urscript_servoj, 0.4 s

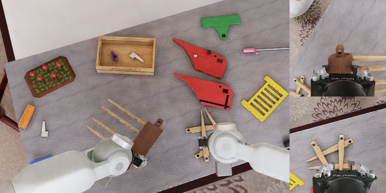R joints 13 19 -57 124 -33 22 -73, 395 -265 153, 26 -5 -96, 18 98 0, 37. L joints -50 -61 85 -113 42 -43 38, 403 -16 192, 16 -24 -96, 76 64 -3, 63. Camera 164 15 1458, 32 -8 -95, -25 -97 0
servoj([0.2298, 0.3247, -1.0008, 2.1688, -0.5745, 0.3900, -1.2809]) # right
rq_move(162) # right
servoj([-0.8802, -1.0571, 1.4764, -1.9738, 0.7328, -0.7562, 0.6686]) # left
rq_move(96) # left

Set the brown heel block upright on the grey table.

servoj([0.2380, 0.3244, -1.0098, 2.1689, -0.5737, 0.3881, -1.2781]) # right
rq_move(163) # right
servoj([-0.8822, -1.1246, 1.6215, -1.9907, 0.8106, -0.6452, 0.6171]) # left
rq_move(200) # left
